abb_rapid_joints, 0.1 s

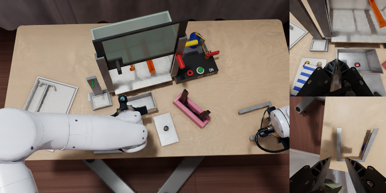R joints -37 -6 13 -101 -21 10 69, 330 -464 77, 6 -25 -96, 97 23 0, 36. L joints -6 -71 40 -104 -154 -24 59, 439 65 70, 51 13 -85, 23 -97 -1, 2. Camera 174 7 990, 32 -2 -95, -5 -100 0
T_ROB_R: MoveAbsJ [-37.1,-6.3,13.1,-100.9,-20.7,10.2,69.0], vmax, fine, tool0;
T_ROB_R: g_MoveTo 36.3;
T_ROB_L: MoveAbsJ [-6.0,-70.7,40.2,-104.2,-154.0,-23.7,59.0], vmax, fine, tool0;
T_ROB_L: g_MoveTo 2.4;

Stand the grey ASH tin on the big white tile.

T_ROB_R: g_MoveTo 36.0;
T_ROB_L: MoveAbsJ [-8.3,-65.7,41.8,-114.0,-153.7,-32.4,62.4], vmax, fine, tool0;
T_ROB_L: g_MoveTo 0.0;
